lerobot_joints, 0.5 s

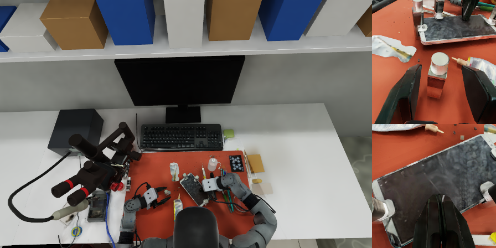R joints -45 -44 37 -5 14 15 70, 225 -27 28, -16 73 -66, 98 21 0, 0. L joints 8 43 14 -20 -25 13 -66, 206 136 48, 39 -84 -37, -90 -44 4, 42. Camera 74 25 978, 47 3 -88, 2 -100 -2
{"right_j1.pos": -44.6, "right_j2.pos": -44.2, "right_j3.pos": 36.9, "right_j4.pos": -4.5, "right_j5.pos": 13.8, "right_j6.pos": 15.3, "right_j7.pos": 69.6, "right_grip.pos": 0, "left_j1.pos": 8.2, "left_j2.pos": 42.5, "left_j3.pos": 14.4, "left_j4.pos": -19.7, "left_j5.pos": -24.7, "left_j6.pos": 13.2, "left_j7.pos": -65.6, "left_grip.pos": 51}

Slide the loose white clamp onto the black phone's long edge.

{"right_j1.pos": -43.5, "right_j2.pos": -43.6, "right_j3.pos": 38.0, "right_j4.pos": -2.2, "right_j5.pos": 12.5, "right_j6.pos": 13.0, "right_j7.pos": 68.6, "right_grip.pos": 0, "left_j1.pos": -1.8, "left_j2.pos": 45.8, "left_j3.pos": 9.0, "left_j4.pos": -6.3, "left_j5.pos": -22.0, "left_j6.pos": 3.6, "left_j7.pos": -77.7, "left_grip.pos": 51}
